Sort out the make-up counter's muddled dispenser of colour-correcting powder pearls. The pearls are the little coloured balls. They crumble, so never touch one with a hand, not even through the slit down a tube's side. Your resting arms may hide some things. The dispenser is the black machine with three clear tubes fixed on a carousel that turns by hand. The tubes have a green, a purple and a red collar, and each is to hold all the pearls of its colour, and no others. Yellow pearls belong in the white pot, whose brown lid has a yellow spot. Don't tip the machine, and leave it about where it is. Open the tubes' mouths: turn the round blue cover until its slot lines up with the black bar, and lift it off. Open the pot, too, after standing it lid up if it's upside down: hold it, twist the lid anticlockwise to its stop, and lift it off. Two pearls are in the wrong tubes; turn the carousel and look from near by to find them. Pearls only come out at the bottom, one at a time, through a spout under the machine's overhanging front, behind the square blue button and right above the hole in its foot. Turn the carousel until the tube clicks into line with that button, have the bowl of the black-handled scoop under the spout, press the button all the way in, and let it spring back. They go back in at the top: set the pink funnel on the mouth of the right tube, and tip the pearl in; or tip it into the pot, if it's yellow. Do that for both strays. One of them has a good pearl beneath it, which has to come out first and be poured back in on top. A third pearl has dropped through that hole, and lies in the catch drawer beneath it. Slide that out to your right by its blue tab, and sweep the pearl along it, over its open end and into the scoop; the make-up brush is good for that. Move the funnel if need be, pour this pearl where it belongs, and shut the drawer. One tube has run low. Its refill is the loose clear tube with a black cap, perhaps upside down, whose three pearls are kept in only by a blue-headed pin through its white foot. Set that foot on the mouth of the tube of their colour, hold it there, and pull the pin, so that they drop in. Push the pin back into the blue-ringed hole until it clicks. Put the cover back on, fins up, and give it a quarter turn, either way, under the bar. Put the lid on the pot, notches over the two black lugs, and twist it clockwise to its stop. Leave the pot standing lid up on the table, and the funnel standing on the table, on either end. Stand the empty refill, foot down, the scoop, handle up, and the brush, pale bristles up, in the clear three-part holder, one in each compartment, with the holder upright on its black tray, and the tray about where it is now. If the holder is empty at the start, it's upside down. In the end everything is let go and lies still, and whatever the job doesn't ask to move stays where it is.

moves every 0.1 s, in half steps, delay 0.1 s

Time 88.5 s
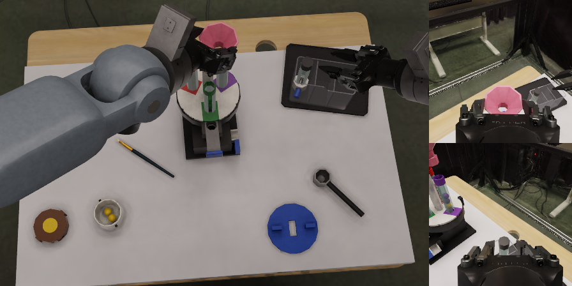C571 R556744378441564549563500577037e637650272 L507713372537571560585500448064e413630270

L508514502
L506510502e514492507
L502512502e512492507
L500512500
L498512500
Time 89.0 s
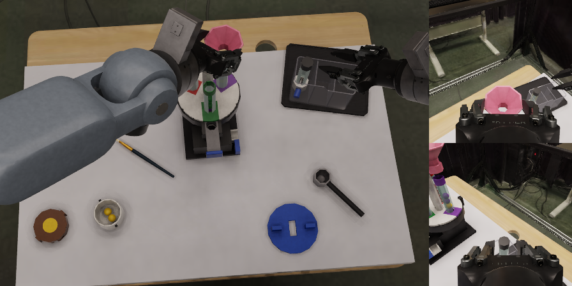C571 R556744378441564549563500577037e637650272 L508716372537571560585499448064e415629272

L500514498
L500510498
L500504498
hold
hold
